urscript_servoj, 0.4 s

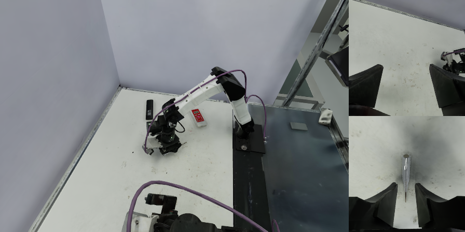R joints 25 118 85 -52 -1 -19, 340 -149 25, 8 7 -99, 70 -71 1, 31. L joints -2 59 61 -24 11 -23, 333 252 299, 91 -22 -36, -5 -91 41, 90. Camera 234 381 826, 12 -67 -73, -98 -19 1
servoj([0.4392, 2.0533, 1.4897, -0.9062, -0.0240, -0.3309]) # right
rq_move(167) # right
servoj([-0.0404, 1.0255, 1.0665, -0.4194, 0.1858, -0.3968]) # left
rq_move(0) # left

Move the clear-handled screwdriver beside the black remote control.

servoj([0.4372, 2.0897, 1.4829, -0.9033, -0.0215, -0.3242]) # right
rq_move(169) # right
